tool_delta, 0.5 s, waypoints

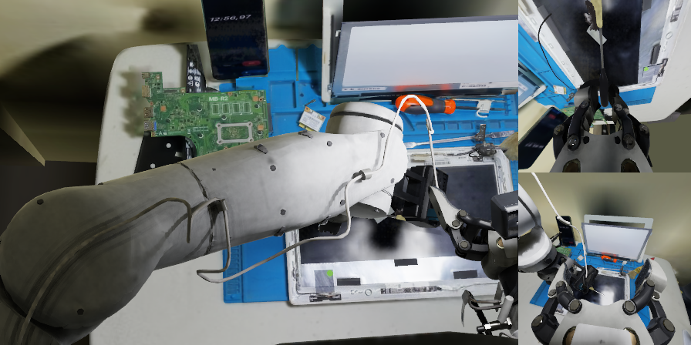R 243 840 189, -22 25 94, 98 2 22, 120. L 91 1010 185, -1 100 1, -20 0 -98, 14. Camera 1057, 0 98 22, 100 0 0

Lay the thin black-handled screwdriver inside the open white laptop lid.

L515500527499501498486
